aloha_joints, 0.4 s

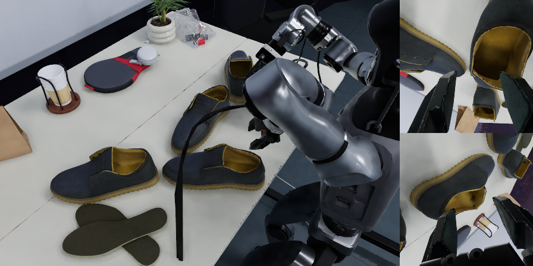R joints -60 -55 11 19 -77 -92 9, 319 -117 144, 31 65 -70, -31 76 57, 45. L joints -142 48 -104 -60 -51 60 -30, 207 59 141, 45 -1 -89, -55 78 -29, 43. Camera 19 521 662, 41 -56 -72, -81 -59 0
[-2.481, 0.831, -1.812, -1.042, -0.887, 1.044, -0.517, 0.53, -1.046, -0.955, 0.184, 0.328, -1.345, -1.606, 0.150, 0.55]

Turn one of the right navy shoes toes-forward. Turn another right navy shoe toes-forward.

[-2.535, 0.705, -1.835, -1.039, -0.881, 1.073, -0.529, 0.52, -1.207, -1.116, 0.637, 0.142, -1.972, -1.265, -0.679, 0.52]
